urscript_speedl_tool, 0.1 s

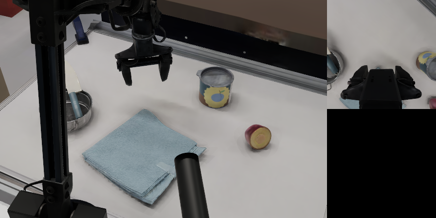R -33 462 623, 1 99 11, 98 -3 18, 56. Camera 537, 0 66 75, 100 0 0

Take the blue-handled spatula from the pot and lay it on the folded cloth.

speedl(in_tool([-0.001, -0.101, -0.063, 0.09, 0.08, -0.12]), a=5)
rq_move(37)
